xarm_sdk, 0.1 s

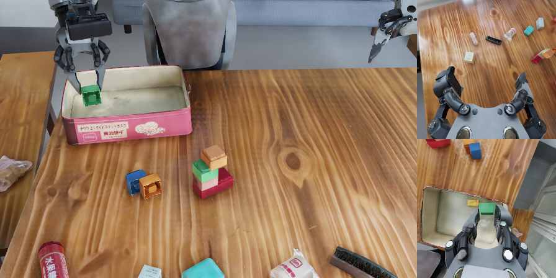R 316 -183 105, 54 17 -82, 31 -95 2, 32. L 457 343 215, 78 -22 -59, -29 -96 -2, 121. Camera 992 -11 524, -78 6 -63, 6 100 1
right.set_servo_cartesian([316.4, -182.6, 105.1, 178.9, -34.6, 18.8])
right.set_gripper_position(227)
left.set_servo_cartesian([457.4, 342.9, 214.9, -177.9, -53.6, -18.4])
left.set_gripper_position(850)

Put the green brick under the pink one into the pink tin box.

right.set_servo_cartesian([306.7, -186.1, 76.7, 179.2, -36.5, 17.5])
right.set_gripper_position(128)
